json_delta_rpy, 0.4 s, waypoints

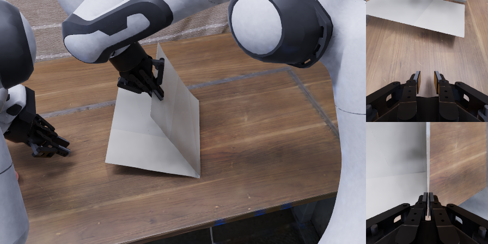R 547 -44 195, -14 -47 -87, -25 -84 49, 3. L 566 200 63, -2 -67 -75, -100 0 2, 24. Camera -217 112 855, 69 -20 -70, -28 -96 0

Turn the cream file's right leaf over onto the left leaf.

{"right": {"position": {"x": 0.3, "y": 0.2, "z": 0.1}, "rotation": {"roll": 0.0, "pitch": 0.0, "yaw": 0.1}, "grip": 0.00}, "left": {"position": {"x": 0.0, "y": 0.1, "z": 0.0}, "rotation": {"roll": 0.0, "pitch": 0.0, "yaw": -0.1}, "grip": 0.27}}
